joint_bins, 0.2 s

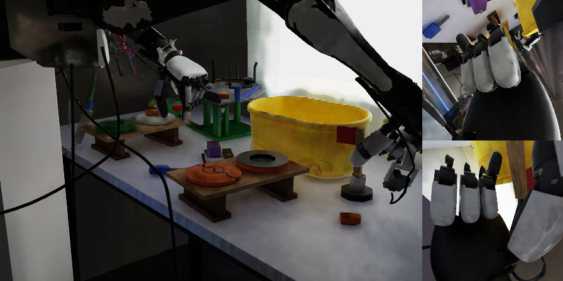R joints -69 -67 114 -23 68 25, 460 -313 91, -27 87 -41, -96 -28 3, 47, tips 33 110 76, 35 38 82, 22 77 10, 38 76 -3, 52 74 -17. L joints 39 -51 69 79 -60 -2, 316 151 105, -63 -18 -76, 21 -98 5, 57, tips 31 -109 76, 32 -26 80, 21 -71 12, 36 -70 -1, 51 -70 -13. Camera -400 -886 438, 60 74 -30, 78 -63 0

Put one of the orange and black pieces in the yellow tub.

122 131 130 131 134 119 149 128 129 128 128 127 128 128 128 128 128 128 128 128 128 128 127 139 112 123 145 136 149 128 128 128 128 128 128 128 128 128 128 128 128 128 128 128
